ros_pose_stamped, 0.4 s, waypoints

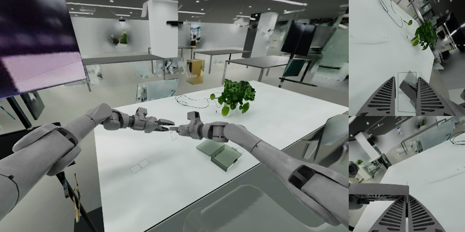R 742 37 177, 66 62 -43, 45 -78 -44, 1. L 749 48 189, 46 -77 -44, -23 -58 78, 56. Base. Camera 45 24 671, 87 -1 -50, -1 -100 0
right_pose: {position: {x: 0.7418, y: 0.0373, z: 0.1766}, orientation: {x: -0.837, y: -0.108, z: -0.432, w: 0.317}}
right_gripper: {position: 0.0015}
left_pose: {position: {x: 0.7487, y: 0.0481, z: 0.1885}, orientation: {x: 0.849, y: 0.009, z: 0.263, w: 0.458}}
left_gripper: {position: 0.0557}
base: {forward: 0.0000, left: 0.0000, turn_left: 0.000}

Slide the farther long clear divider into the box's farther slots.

right_pose: {position: {x: 0.7039, y: -0.0736, z: 0.1154}, orientation: {x: -0.865, y: -0.266, z: -0.369, w: 0.211}}
right_gripper: {position: 0.0000}
left_pose: {position: {x: 0.7485, y: 0.0479, z: 0.1888}, orientation: {x: 0.849, y: 0.008, z: 0.263, w: 0.457}}
left_gripper: {position: 0.0574}
base: {forward: 0.0000, left: 0.0000, turn_left: 0.001}
